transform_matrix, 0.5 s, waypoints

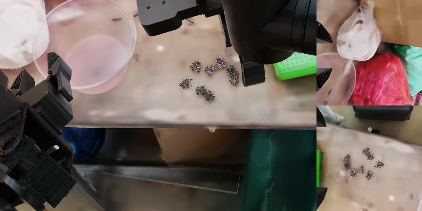R 503 -59 74, -10 -1 -100, 99 11 -10, 94. L 528 249 85, 82 14 -55, 32 -92 24, 44. Camera 145 -19 860, 36 11 -93, -10 -98 -15
right matrix: -0.107 0.990 -0.096 0.503 0.994 0.106 -0.015 -0.059 -0.005 -0.097 -0.995 0.074; gripper: 0.094
left matrix: 0.476 0.318 0.820 0.528 0.373 -0.917 0.139 0.249 0.797 0.240 -0.555 0.085; gripper: 0.044

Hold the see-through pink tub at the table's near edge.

right matrix: -0.014 0.991 -0.133 0.503 1.000 0.014 -0.006 -0.028 -0.004 -0.133 -0.991 0.022
left matrix: 0.484 0.313 0.817 0.544 0.372 -0.919 0.132 0.250 0.792 0.240 -0.561 0.067; gripper: 0.000
